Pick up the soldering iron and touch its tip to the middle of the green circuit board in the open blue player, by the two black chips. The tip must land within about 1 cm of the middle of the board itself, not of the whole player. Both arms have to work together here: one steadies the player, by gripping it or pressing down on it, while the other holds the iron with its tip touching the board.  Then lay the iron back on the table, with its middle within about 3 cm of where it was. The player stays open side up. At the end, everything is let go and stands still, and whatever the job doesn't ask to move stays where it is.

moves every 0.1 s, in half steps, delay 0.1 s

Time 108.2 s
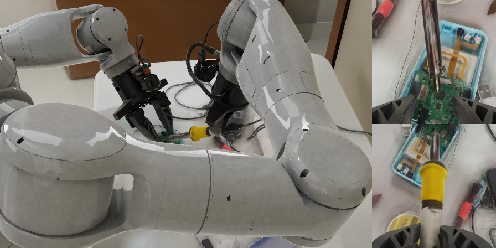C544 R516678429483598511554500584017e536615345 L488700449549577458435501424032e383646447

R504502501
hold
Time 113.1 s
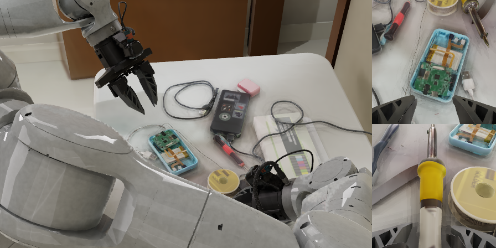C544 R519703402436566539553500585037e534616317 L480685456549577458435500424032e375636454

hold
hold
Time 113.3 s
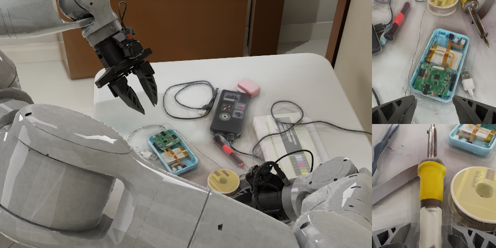C544 R519703402436566539553500585039e534616317 L480685456549577458435500424032e375636454

hold
R504492498
R508484496
R516466493
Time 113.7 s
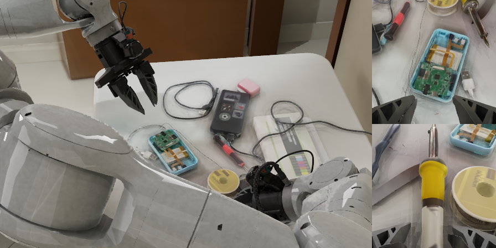C544 R519703401436566539553500585039e534616316 L480685456549577458435500424032e375636454

R523450491
R536438485501500498508
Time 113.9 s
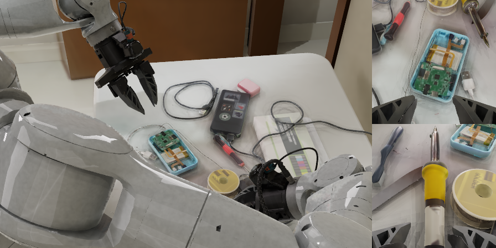C544 R521699400436566539552501585039e534614315 L480685456549577458435500424032e375636454

R542430483501500498508
R542434483501502498511
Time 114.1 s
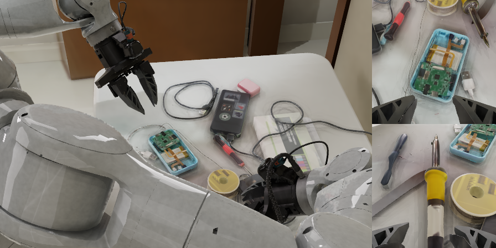C544 R524693398436566538552501585044e534612312 L480685456549577458435500424032e375636454

R538440485503502500507
R526458490502500501506
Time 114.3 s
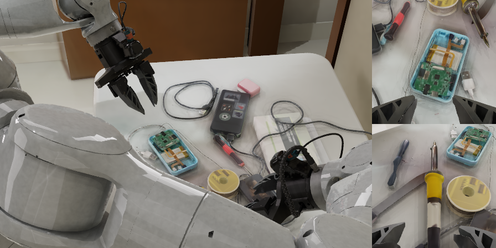C544 R528687396436566539553501585050e533609310 L480685456549577458435500424032e375636454

R521472497
R510486500
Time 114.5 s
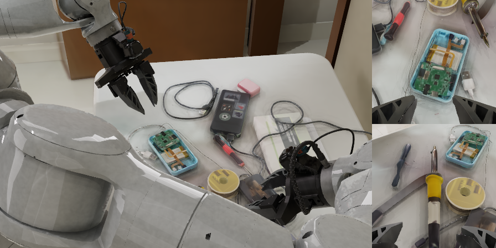C544 R530684394435566539552501585054e533608309 L480685456549577458435500424032e375636454

R506492502
R502496501
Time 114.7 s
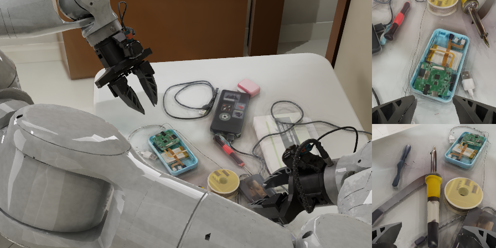C544 R531683394436566539552501585055e533608309 L480685456549577458435500424032e375636454

R502496501
hold
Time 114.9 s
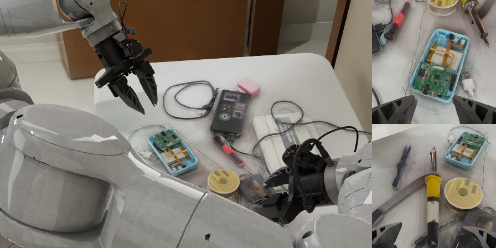C544 R531683394436566539553501585055e533608309 L480685456549577458435500424032e375636454

hold
hold
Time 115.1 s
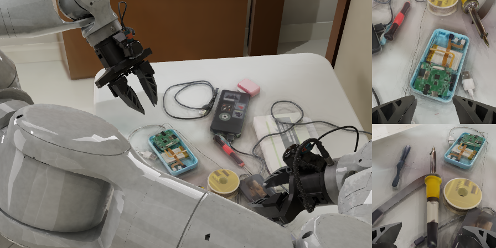C544 R531682394436566539553501585055e533608309 L480685456549577458435500424032e375636454

hold
hold
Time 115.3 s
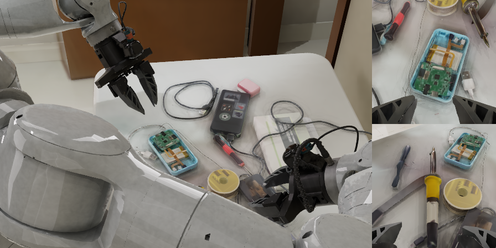C544 R531682395436566539552501585055e533608309 L480685456549577458435500424032e375636454

hold
hold
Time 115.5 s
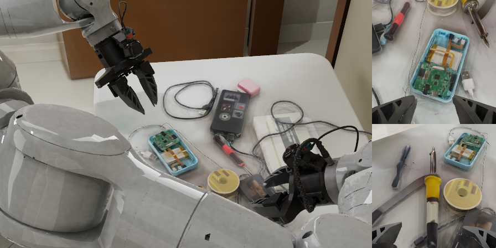C544 R531682395436566539552501585055e533608309 L480685456549577458435500424032e375636454

hold
hold
